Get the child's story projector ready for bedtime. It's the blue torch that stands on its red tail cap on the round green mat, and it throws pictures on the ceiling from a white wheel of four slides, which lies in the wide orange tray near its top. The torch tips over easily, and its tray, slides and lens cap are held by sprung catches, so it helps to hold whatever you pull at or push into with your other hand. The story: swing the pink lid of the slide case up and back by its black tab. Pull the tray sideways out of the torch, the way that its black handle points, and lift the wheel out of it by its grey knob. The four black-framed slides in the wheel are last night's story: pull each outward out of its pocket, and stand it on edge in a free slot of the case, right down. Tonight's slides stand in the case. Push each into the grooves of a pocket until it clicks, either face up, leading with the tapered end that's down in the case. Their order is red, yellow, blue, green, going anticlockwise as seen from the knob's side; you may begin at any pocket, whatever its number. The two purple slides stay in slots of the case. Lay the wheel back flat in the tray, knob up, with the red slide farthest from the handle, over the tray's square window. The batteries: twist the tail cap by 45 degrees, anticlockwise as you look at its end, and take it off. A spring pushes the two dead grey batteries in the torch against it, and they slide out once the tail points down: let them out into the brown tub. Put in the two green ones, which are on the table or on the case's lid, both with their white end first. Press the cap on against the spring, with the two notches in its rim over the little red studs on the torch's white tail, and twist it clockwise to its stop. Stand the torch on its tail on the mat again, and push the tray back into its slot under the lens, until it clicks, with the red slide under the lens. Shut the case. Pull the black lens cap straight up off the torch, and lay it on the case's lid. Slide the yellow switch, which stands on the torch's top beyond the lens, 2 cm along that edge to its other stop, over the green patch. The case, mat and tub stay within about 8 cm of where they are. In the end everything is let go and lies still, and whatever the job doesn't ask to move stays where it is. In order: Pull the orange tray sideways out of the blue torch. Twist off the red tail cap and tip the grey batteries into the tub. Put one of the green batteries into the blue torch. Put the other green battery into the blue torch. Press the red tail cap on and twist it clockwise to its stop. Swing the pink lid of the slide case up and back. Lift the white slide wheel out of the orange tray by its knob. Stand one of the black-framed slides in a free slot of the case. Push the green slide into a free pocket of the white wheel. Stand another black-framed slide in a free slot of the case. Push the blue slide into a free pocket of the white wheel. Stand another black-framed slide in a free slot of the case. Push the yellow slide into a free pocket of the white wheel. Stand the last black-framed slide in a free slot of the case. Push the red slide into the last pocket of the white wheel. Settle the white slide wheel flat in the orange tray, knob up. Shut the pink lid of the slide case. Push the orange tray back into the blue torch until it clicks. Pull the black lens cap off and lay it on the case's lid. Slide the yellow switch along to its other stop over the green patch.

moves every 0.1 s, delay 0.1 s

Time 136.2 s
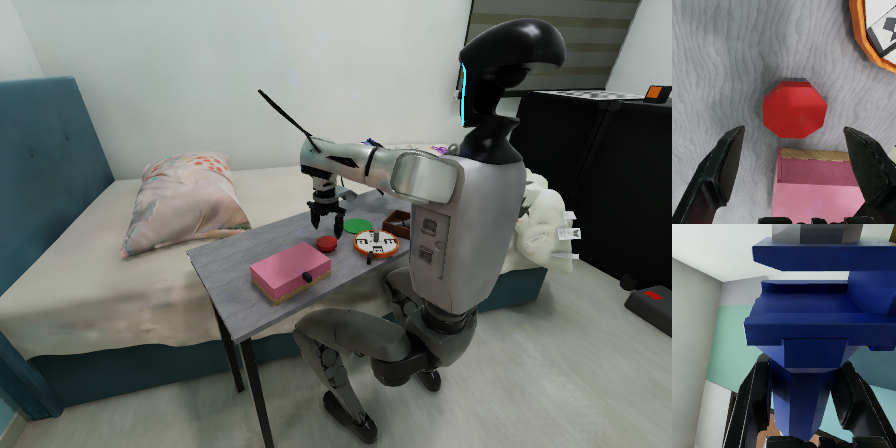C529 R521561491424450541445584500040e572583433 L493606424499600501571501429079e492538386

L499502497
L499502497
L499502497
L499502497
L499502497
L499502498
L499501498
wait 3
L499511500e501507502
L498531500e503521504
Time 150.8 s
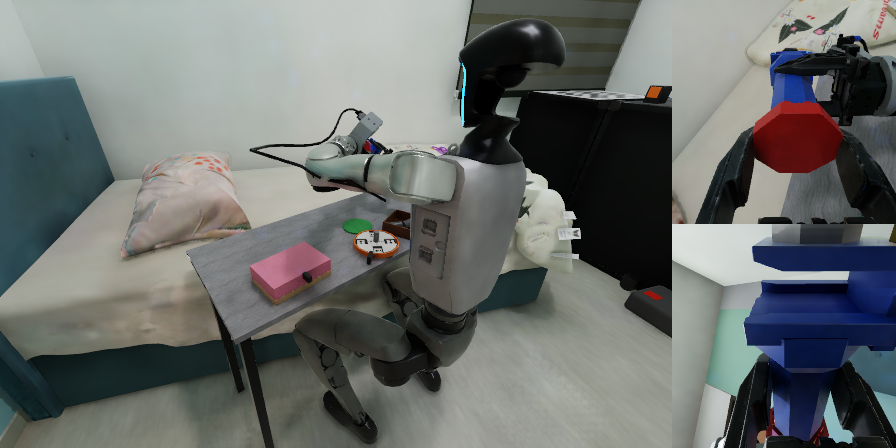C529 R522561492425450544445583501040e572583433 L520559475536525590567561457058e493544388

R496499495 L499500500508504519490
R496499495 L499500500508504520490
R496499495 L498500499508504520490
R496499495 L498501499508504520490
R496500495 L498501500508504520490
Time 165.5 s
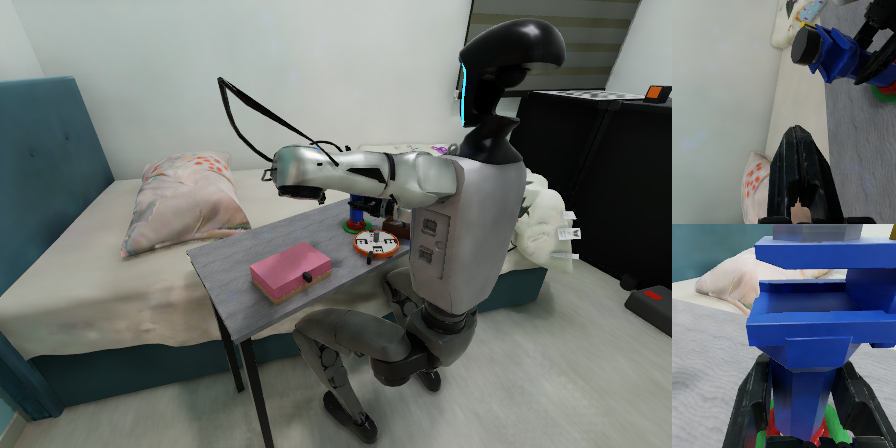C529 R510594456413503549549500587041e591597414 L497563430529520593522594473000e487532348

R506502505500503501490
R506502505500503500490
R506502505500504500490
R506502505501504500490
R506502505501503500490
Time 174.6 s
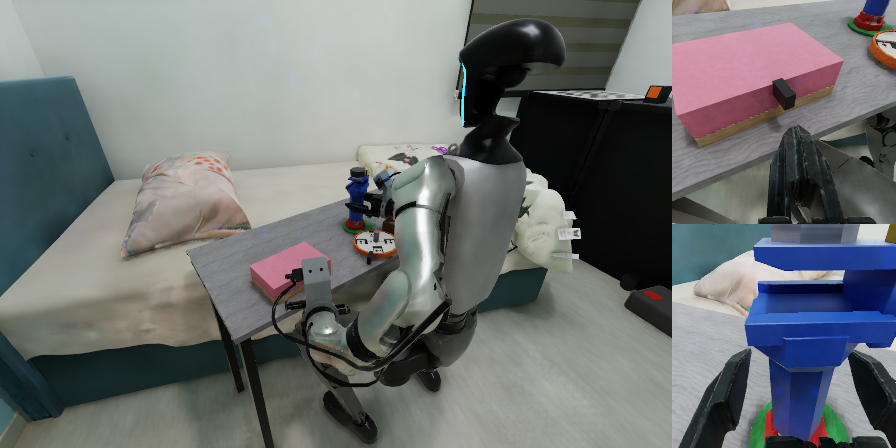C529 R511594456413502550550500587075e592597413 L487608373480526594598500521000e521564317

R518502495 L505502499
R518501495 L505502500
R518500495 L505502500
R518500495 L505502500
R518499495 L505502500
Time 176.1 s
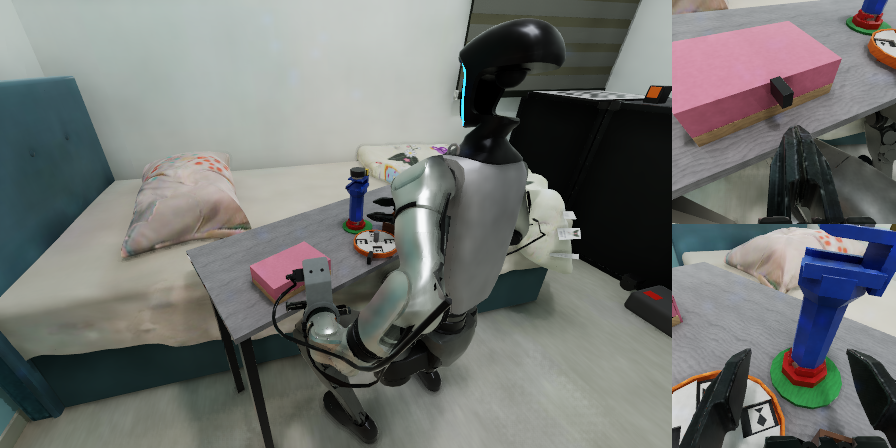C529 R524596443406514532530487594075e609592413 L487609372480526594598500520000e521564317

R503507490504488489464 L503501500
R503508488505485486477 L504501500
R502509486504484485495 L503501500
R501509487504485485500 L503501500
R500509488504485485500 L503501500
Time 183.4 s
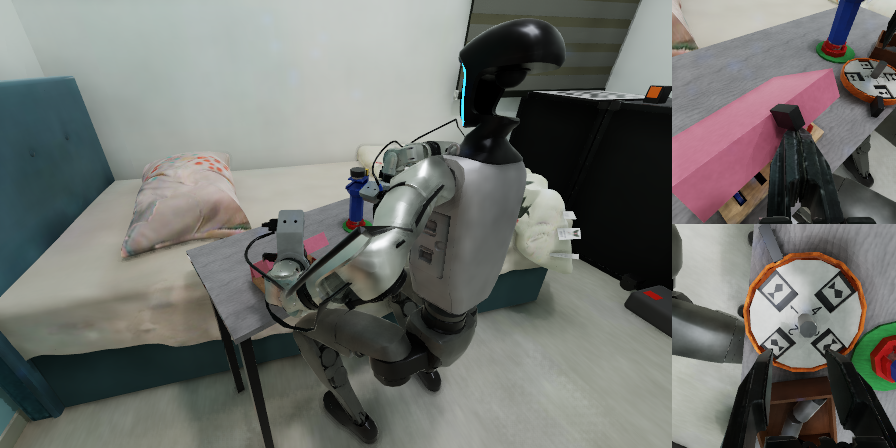C529 R531600426486597481427503568041e575555446 L480589384506530595600498495000e507550319

R492496506501503504500 L488479512503500502500
R492496506501503504500 L487479513503500502500
R492496506501503504500 L487479514503500502500
R492496506501502504500 L486479514504499502500
R491496506501502504500 L486479514504499502500
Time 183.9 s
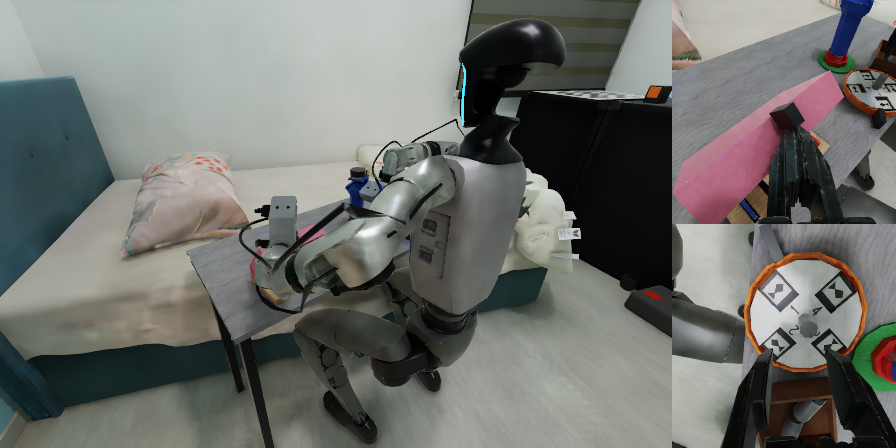C529 R531600426486597481427503568041e575555446 L477584387507530595600498493000e504547320

R491496506501502504500 L485481514504499502500
R492496506501503504500 L485482514503499502500
R492496505501502505500 L484484514502499502500
R491496505501503505500 L483484513502498502500
R491496506500503505500 L483484513503498502500
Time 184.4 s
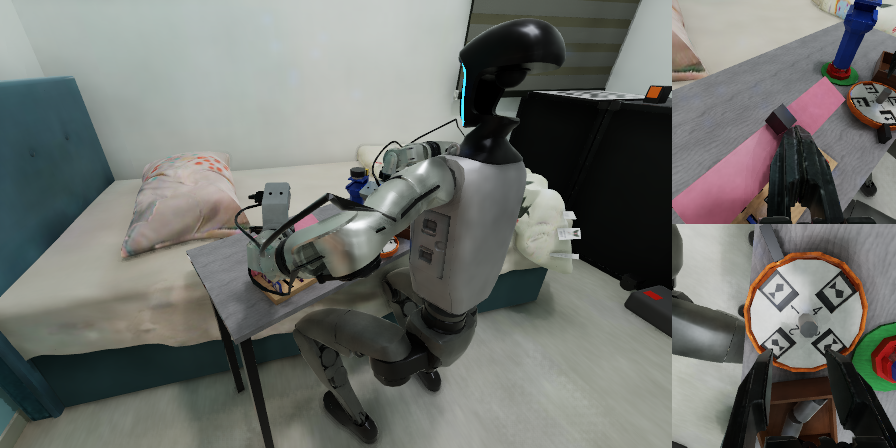C529 R531600426486597482427502568041e575555446 L473579393508529595600499492000e501546323

R492496506500503504500 L487488509503498501500
R492496506500502504500 L487490509501498501500
R492496506501502504500 L485490511499499502500
R492496505501502504500 L483489513498498502500
R492496506501503504500 L482489513498498502500
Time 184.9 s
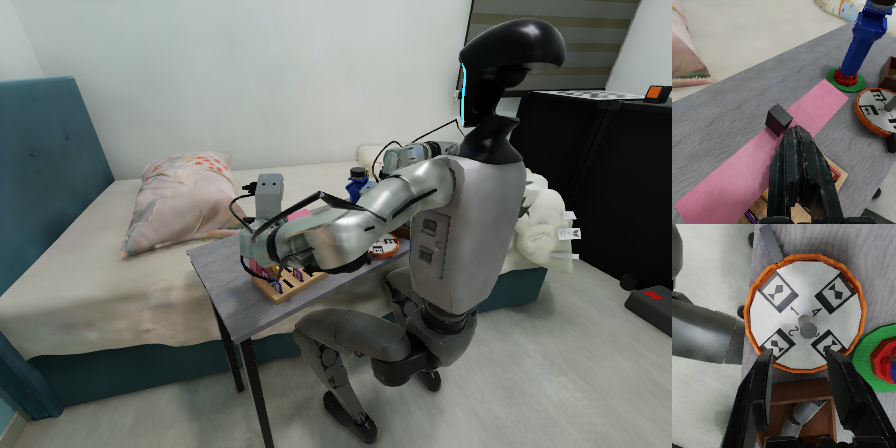C529 R531600426486597481427502568041e576555446 L470577397508531595600500492000e498545326

R492496506501503504500 L482490513498498501500
R492496506501503504500 L486492509
R492496506501502504500 L486494508498498501500
R491496506501502504500 L485494509497498501500
R491496506501502504500 L483495511496497502500
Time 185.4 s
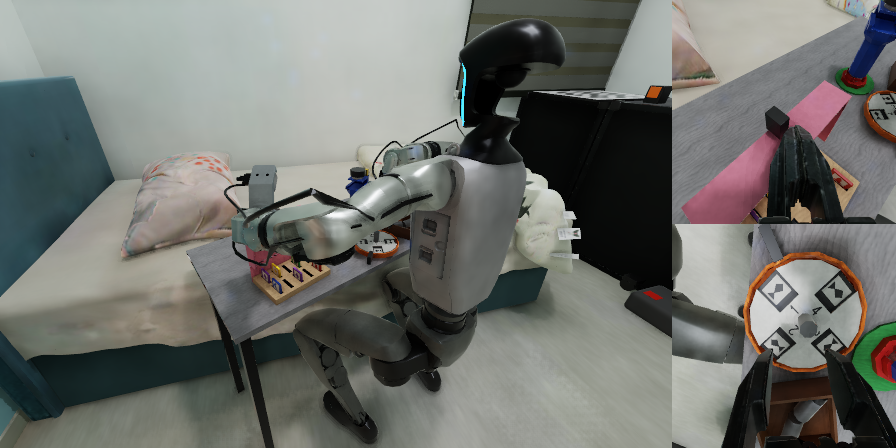C529 R531600426486597481427502568041e576555446 L465576402508535593600499492000e494545330

R491496506501503504500 L484496509496498502500
R492495505501502504500 L485496509497498502500
R492495505501502504500 L486496508497498502500
R491495506501502504500 L488496506498498502500
R492496506500503504500 L489497505498498501500
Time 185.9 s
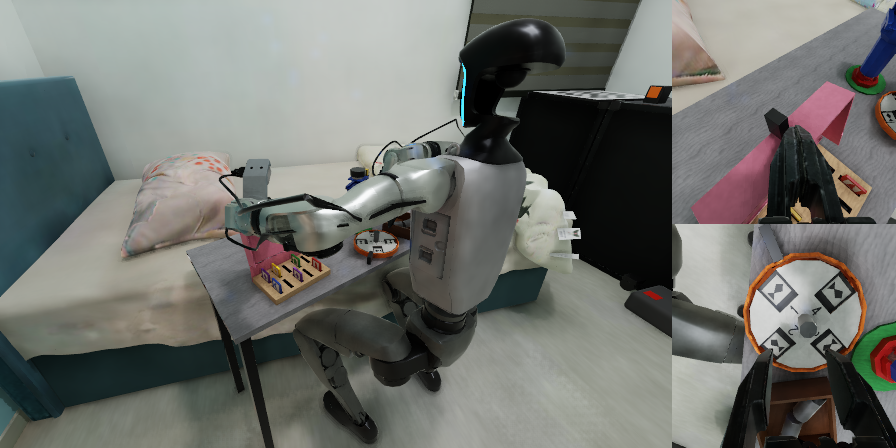C529 R531600426486597482427502568041e575555446 L462576405507541591600500492000e492545334

R492496506500502504500 L489497506
R492496505501502505500 L489498506499498501500
R492496505501502504500 L490498505498498501500
R492496506501503504500 L491498505
R492496506500503504500 L491498504
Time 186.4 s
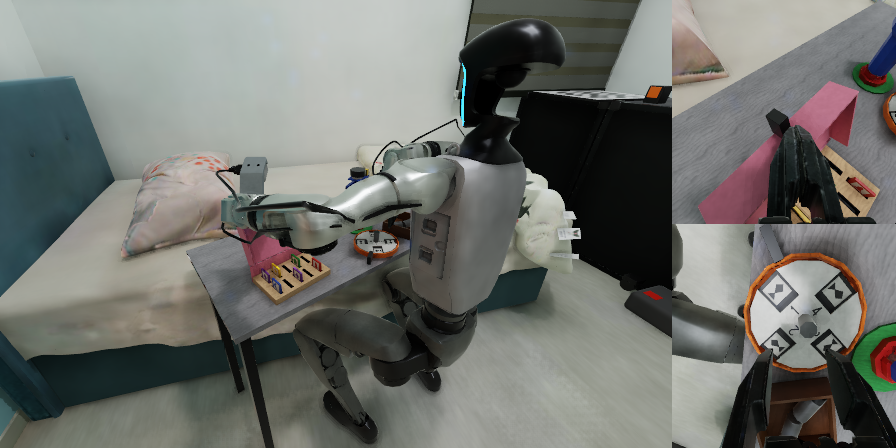C529 R531600426486597481427502568041e575555446 L459576407507544589600500493000e490546337

R492496506500503504500 L492498504499498501500
R492496506501503504500 L492498503
R492496506501503504500 L493498504
R492496506501503504500 L493498503499499501500
R491496505500502504500 L493498503
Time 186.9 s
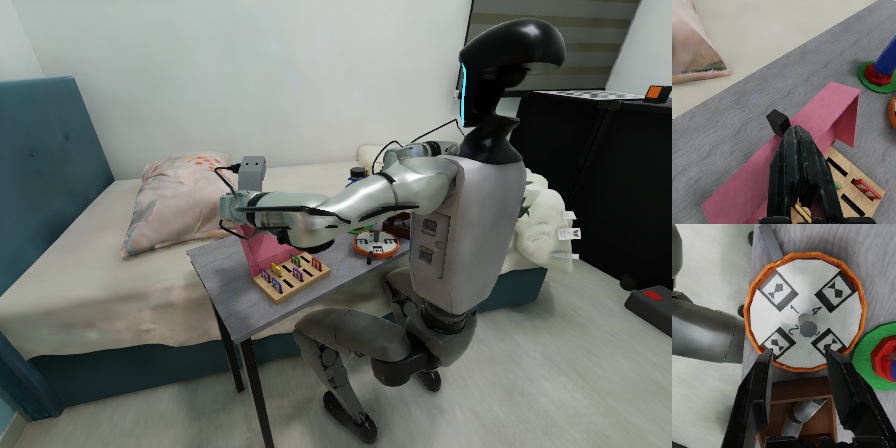C529 R531600426486597482427503568041e575555446 L458576409506546589600501493000e489546338

R491496505500502504500 L493498503
R491496505501502505500 L493498503
R492496505501502504500 L494498503499498500500
R492496505501502504500 L494498503
R492496505500503504500 L494498503
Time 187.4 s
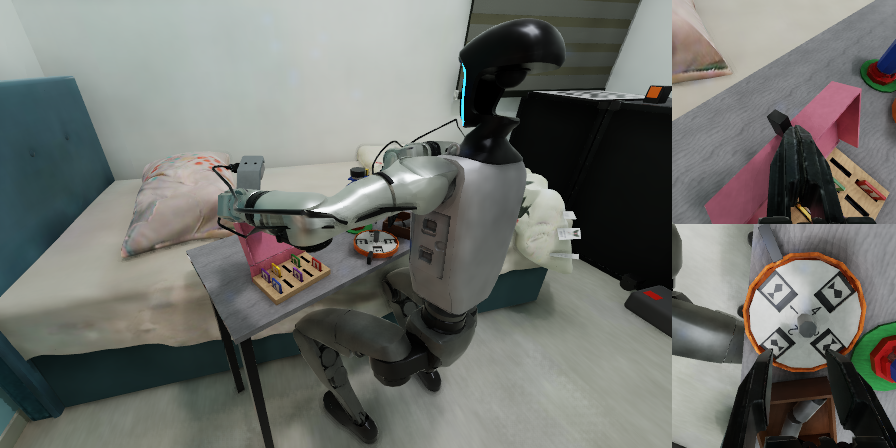C529 R531600426486597482427502568041e575555446 L457577410506547588600501493000e489547340

R492496506500503504500 L494498503
R492496506500503504500 L494498503
R492496505501502504500 L494497503499499500500
R492496505501502504500 L494497503
R492496505501502504500 L495498502
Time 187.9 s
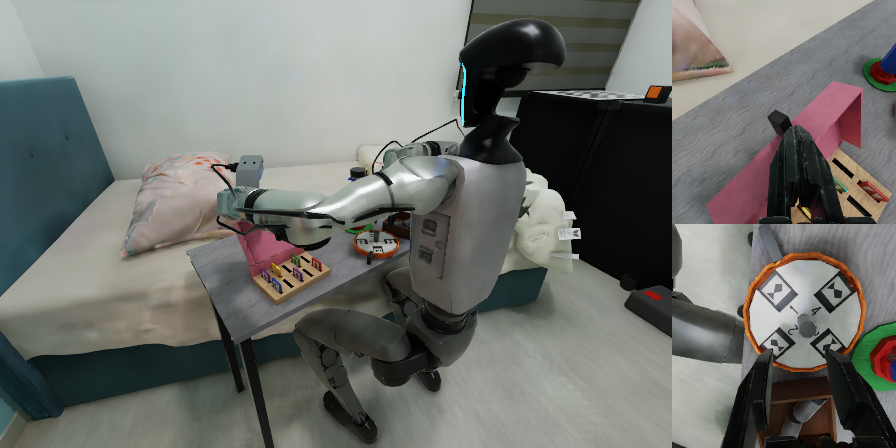C529 R531600426486597482427502568041e575555446 L456577410506549587600500493000e488547341

R492496506500503504500 L495497502
R492496506501503504500 L496496501
R492496505501502504500 L496497501
R492496505501502504500 L496496502
R492496505500502504500 L496496501
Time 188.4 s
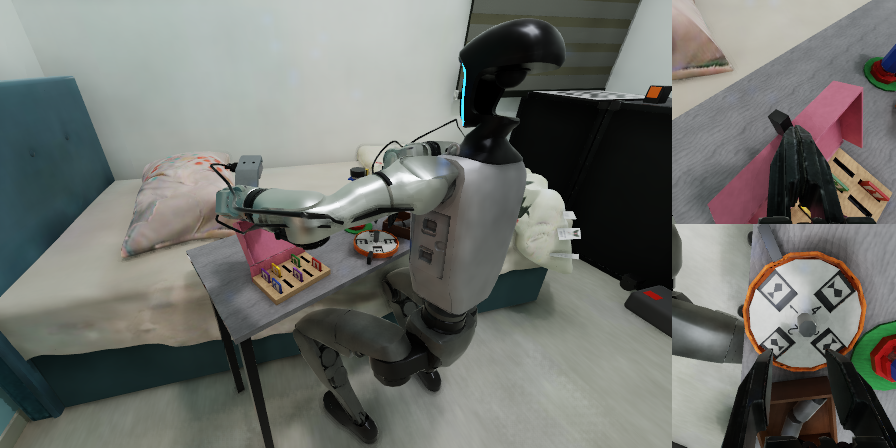C529 R531600426486597482427502569041e575555446 L456577410506549587600500493000e488547342

R491496505500502504500 L496497501
R491496505501502505500 L497496502
R492496505501502504500 L497496501
R492496505501502504500 L497496501
R492496506500503504500 L496496501
R492496506500503504500 L496496501
R492496506501503504500 L496497501
R492496505501502504500 L497496501
R489500506501503505500 L496496501
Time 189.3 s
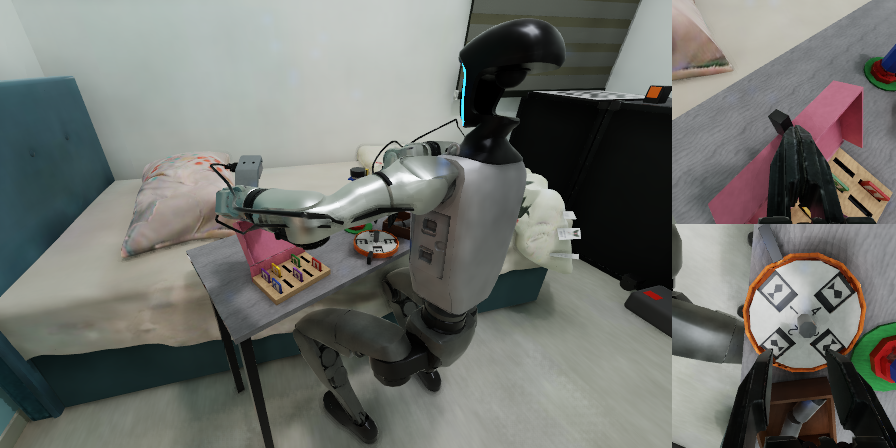C529 R531600426486597482427502568041e575556446 L456577410506549587600500493000e488547342

R486503506501504506500 L497496502
R485506506501504507500 L496496501
R485504507501504507500 L496496501
R486503506501503506500 L496496501
R487503505501503505500 L497496501
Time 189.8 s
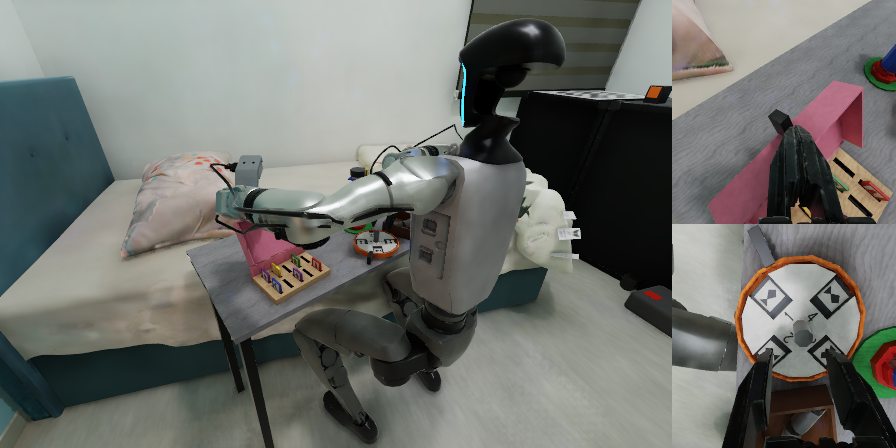C529 R529603426483597482429501570041e575558446 L456577410506549587600500493000e488547342

R489504505501503505500 L497496501
R490504505501503504500 L497496501
R490503505501502504500 L496496501
R490502506501502504500 L496496501
R491501505501502504500 L497497501
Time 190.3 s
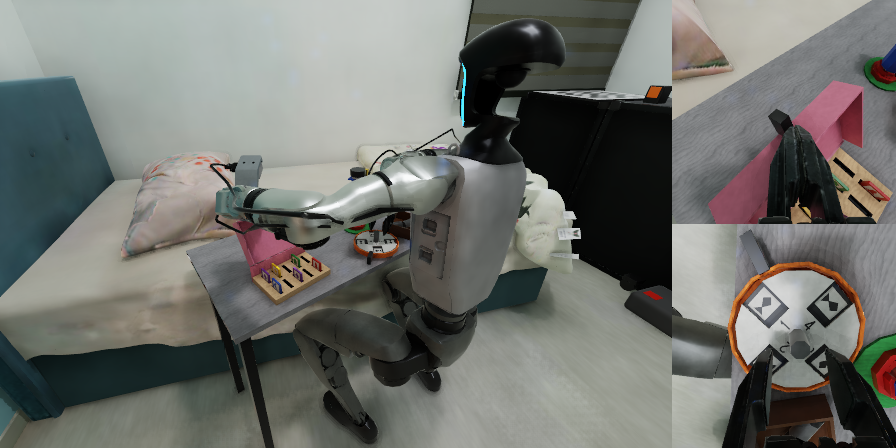C529 R528606426483597482429500570041e574560445 L456577410506549587600500493000e488547342

R491501505501502504500 L497496502
R491501505501502504500 L497496502
R491502505501503504500 L497497501
R491502505501503504500 L497496501
R491502505501502504500 L497496501
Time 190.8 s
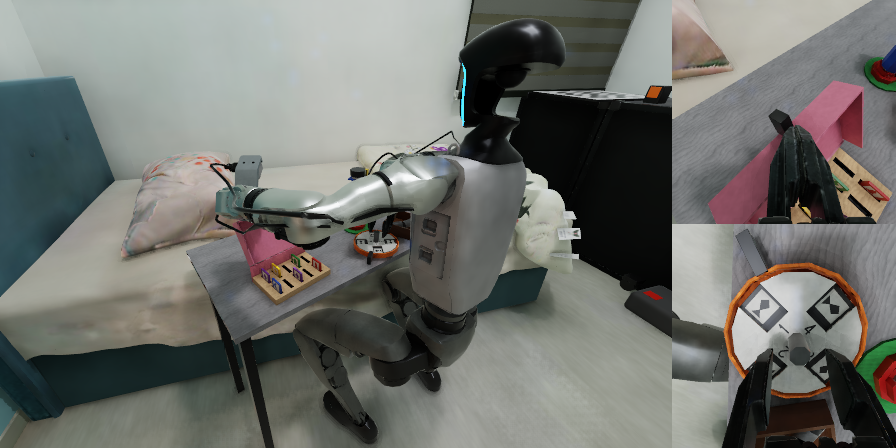C529 R527608425482597482429500570041e574561445 L456577410506549587600500493000e488547342

R492502505501502504500 L497496502
R491502504501502504500 L497496502
R491502504501502504500 L497497501
R491501505501502504500 L497497501
R492502505501503504500 L497496501
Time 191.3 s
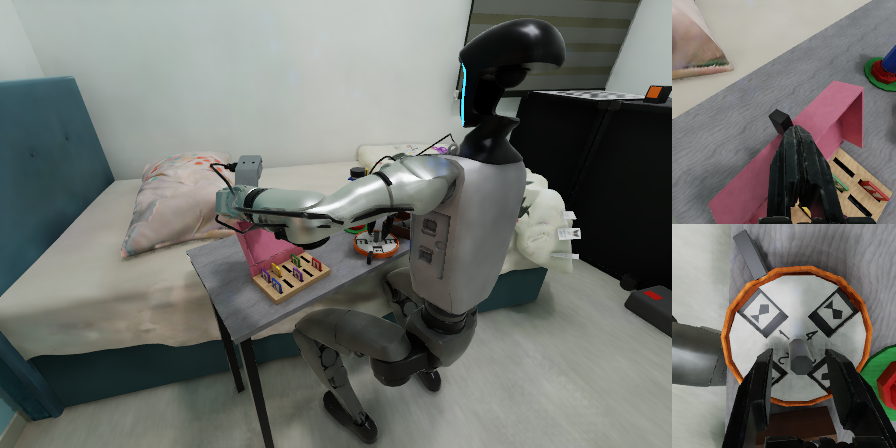C529 R527610425482597482429500570041e574563445 L456577410506549587600500493000e488547342

R492500505501502504500 L497496501
R492499505501502503500e499498500 L497496502
R492497506501502503500 L497496501
R493497504500503503500 L497497501
R493498503499502503500 L497496502
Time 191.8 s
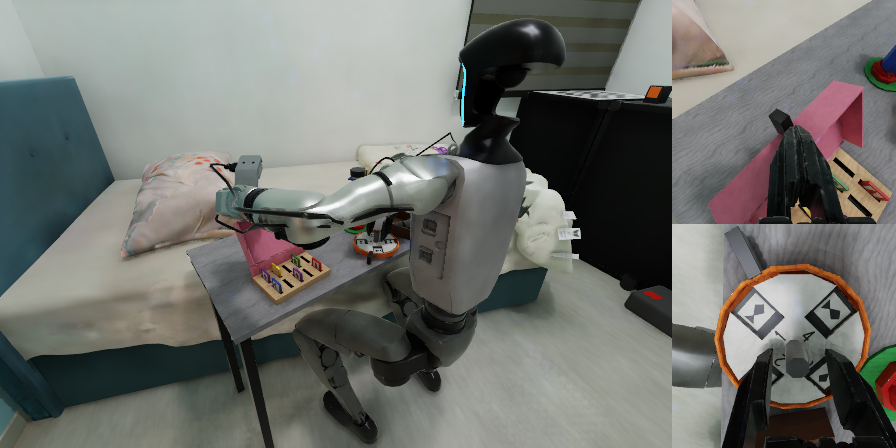C529 R527611425482597483429499570041e574562445 L455577410506549587600500493000e488547342

R493497504500502504500 L497496502
R493497504500502503500 L497497501
R493497504500502503500 L498496502
R493497504500503503500 L498496502
R493497504500502503500 L498496502
R493497504500502503500 L497496501
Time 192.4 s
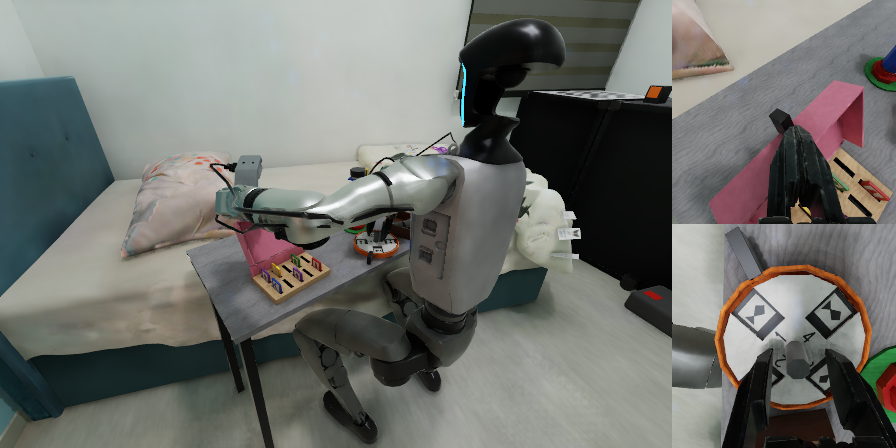C529 R527611426482597483429499570041e574562445 L455577410506549587600500493000e488547342

R493497504500502504500 L497496501
R493497504500502504500 L498497502
R493496504500502504460 L498497502
R493496504500502504460 L498497502
R493496504500502503473 L498497502
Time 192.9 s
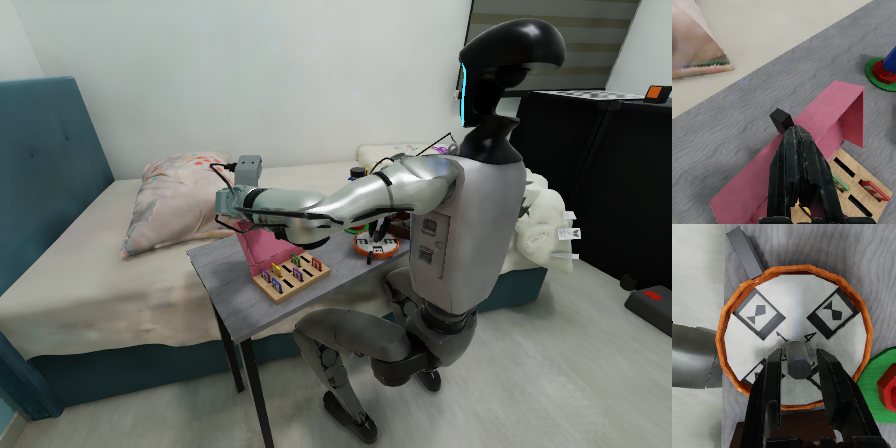C529 R527611425482597483429499570015e574563445 L455577410506549587600500494000e488547342

R492497505500503503486 L498496502
R493497505500503503486 L498497502
R493497505500503504486 L499497501
R492497505500502504490 L499497501
R492497505500502504490 L499496501
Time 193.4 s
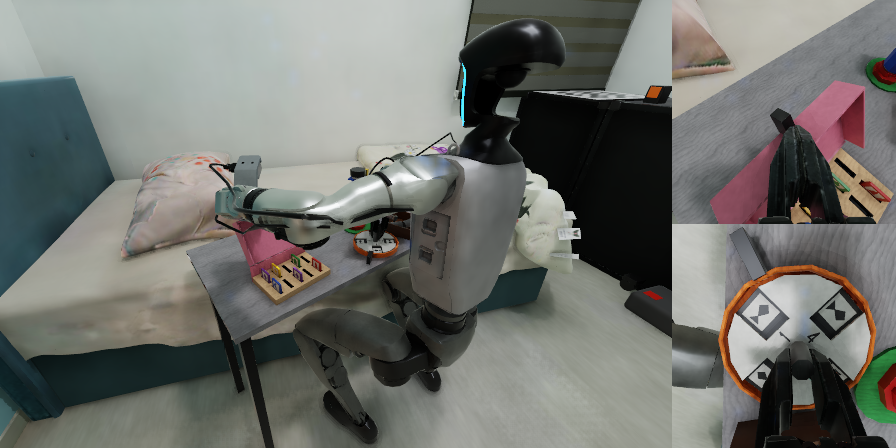C529 R527611425482597483429499570015e574562445 L455577410505549587600500494000e488547342

R493497505500502504490 L499496501
R493497505501503503490 L499497501
R493497505501503503490 L499496501
R493497505501503503490 L499496501
R493497504500502504490 L499497501
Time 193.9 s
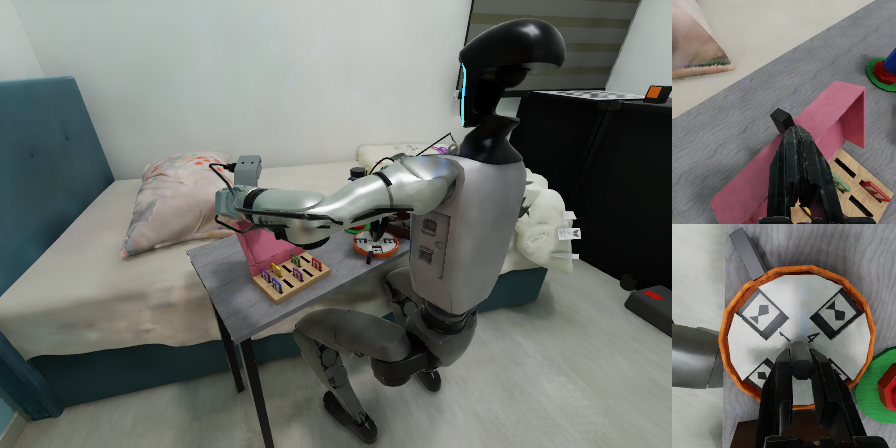C529 R527611425482597483429499570015e574563445 L455577410505549587600500494000e488547342

R493497505500502504490 L499497501
R493497505500502504490 L499497501
R493497505500502503490 L499496501
R493497505500503503490 L499497501
R493497505500503503490 L499497501
R493497505501503504490 L499497501
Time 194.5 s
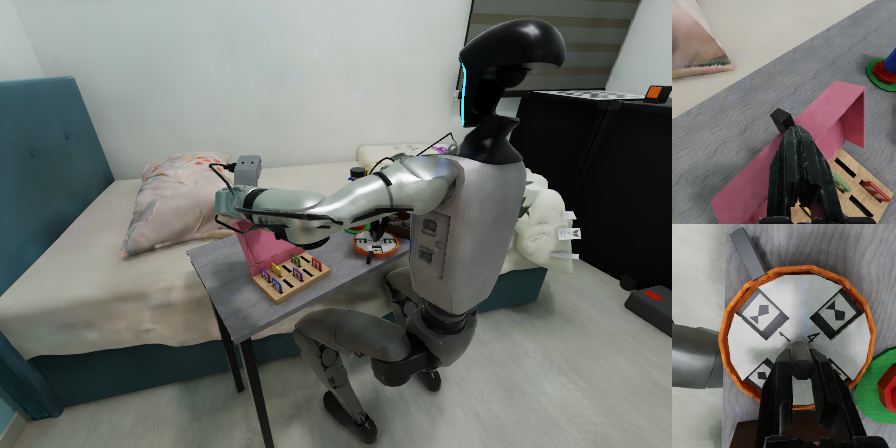C529 R527611425482597482429499570015e574562445 L455577410505549587600500494000e488547342

R493497505501502504490 L500497501
R493491504500502504490 L500497501
R493485504500502503490 L500497502
R493480504500503503490 L499497501
R492482505500503504490 L499497501
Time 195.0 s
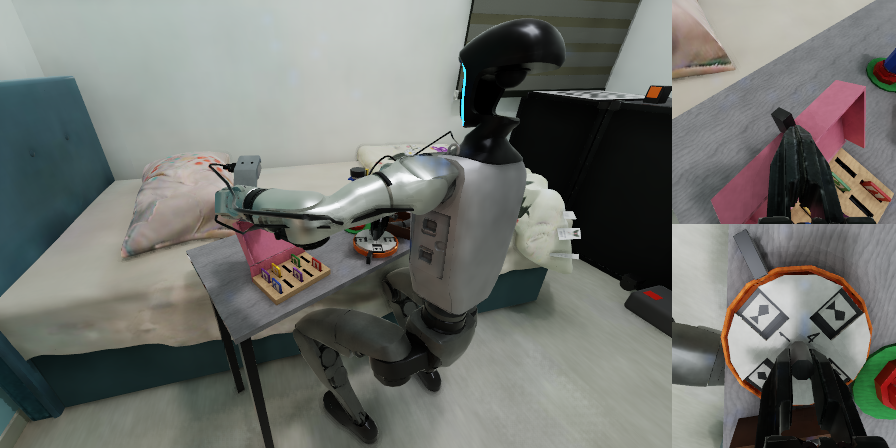C529 R527608426482597483429499570015e574561445 L455577410505549587600500494000e488547342

R493482504500502504490 L500497502
R493481504500502504490 L500497502
R493478504500502504490 L500497502
R493482504499503503490 L500497502
R493488504499503504490 L500497502
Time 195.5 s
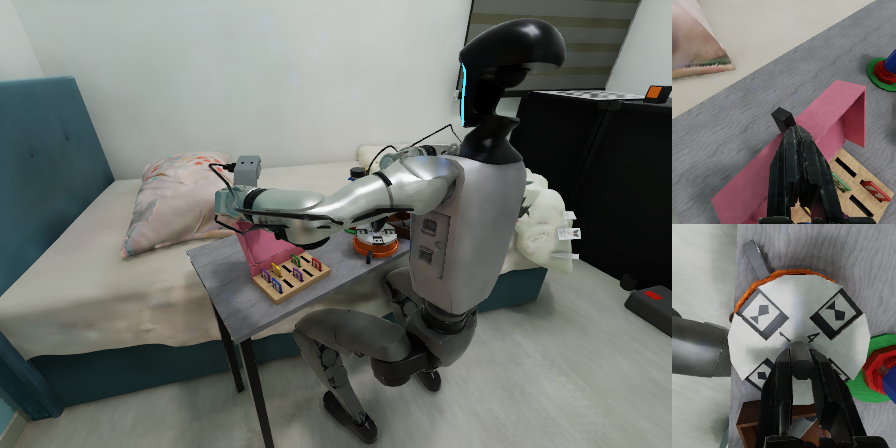C529 R527602425482597483429498570015e573557446 L455577410505549587600500494000e488547342

R492493504499503504490 L500497502
R492494504500503504490 L500497502
R492495504500502504490 L500497502
R492495504500502504490 L500497501
R492495504500502504490 L500497501
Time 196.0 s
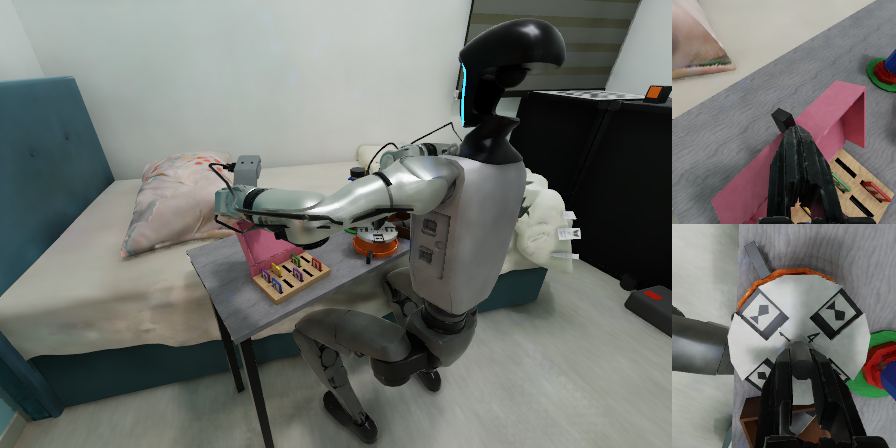C529 R527601425482597483429499570015e573556446 L455577410505549587600500494000e488547342

R492495504500502504490 L500498501
R492495504500502504490
R492495504500502504490
R492495504500502504490
R492495504500502504490 L500498500
R493495504500502503490
R496497502
R497499501
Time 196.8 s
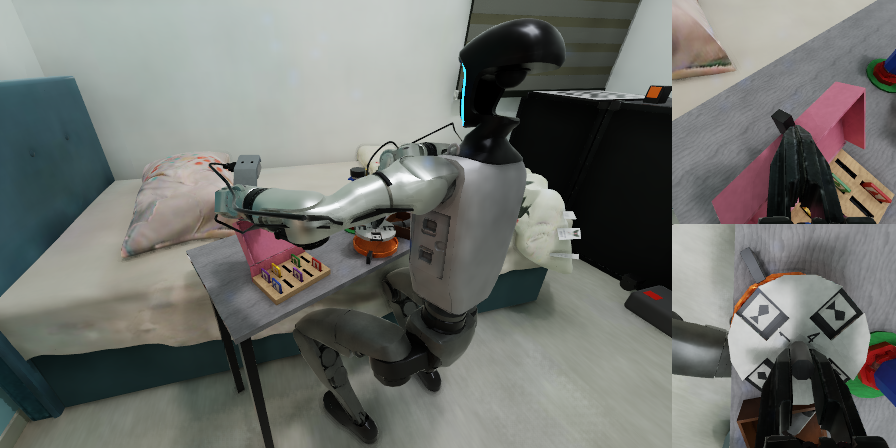C529 R526600426480596483430498572015e573556446 L455577411505549587600500494000e488547342

R498499501
R498499501
R498499501
R499499501
R499499501
R498499501
R499499501
R499499501
R499499501
R499499502
R498499501
R499499501
hold
R496495498498497506490
R493491494496494512490
R492490492496493513490
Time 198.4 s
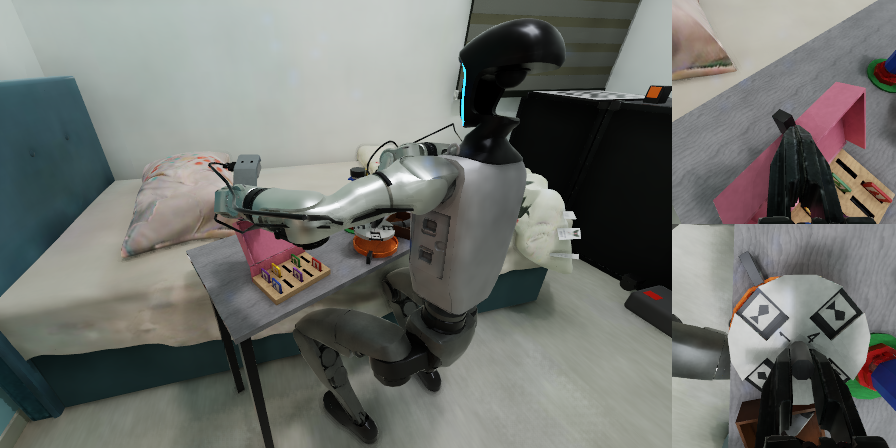C529 R525599425475595480429496570015e574557446 L455577410505549587600500494000e488547342

R491489490496492514490
R490488490496492515490
R491489491496494514490
R490488491495494515490
R490488490495495516490
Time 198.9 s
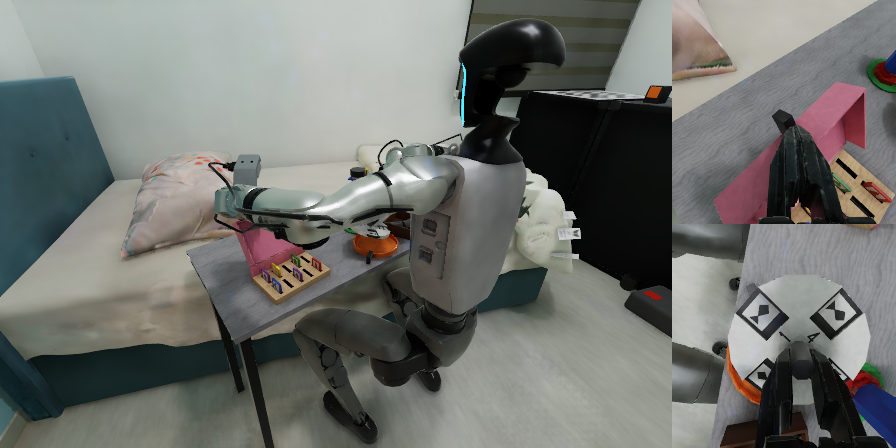C529 R521595421459587471424485564015e580561446 L455577410505549587600500494000e488547342

R491488491495495515490
R490486491495496516490
R489486492495497517490
R490487492495498515490
R490486492494498516490
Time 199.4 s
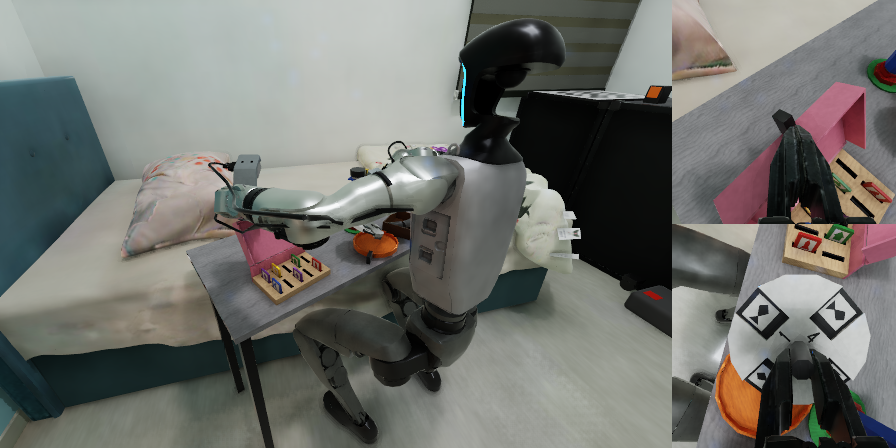C529 R517591418443573462426474562015e584566445 L455577410505549587600500494000e488547342

R490485492493499516490
R491486493494499515490
R492486495495500513490 L500495498
R493488495495500511490 L500489495
R494489495495500510490 L500485494
